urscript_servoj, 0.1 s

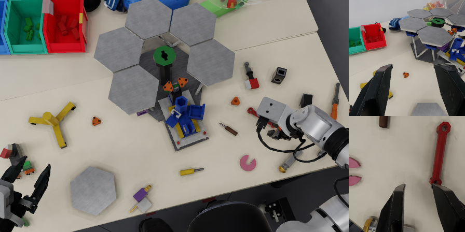R joints -83 -87 93 -5 64 43 31, 272 -232 54, 20 20 -96, 75 -66 2, 29. L joints -2 70 60 -5 -42 57 -71, 254 302 266, 82 -51 -26, -52 -85 1, 46. Camera 83 70 929, 30 -7 -95, -22 -98 0
servoj([-1.4564, -1.5155, 1.6238, -0.0849, 1.1241, 0.7488, 0.5447]) # right
rq_move(165) # right
servoj([-0.0330, 1.2304, 1.0464, -0.0804, -0.7366, 0.9948, -1.2335]) # left
rq_move(111) # left

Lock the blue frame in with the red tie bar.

servoj([-1.4634, -1.5034, 1.6232, 0.0104, 1.1019, 0.7570, 0.6068]) # right
rq_move(163) # right
rq_move(113) # left
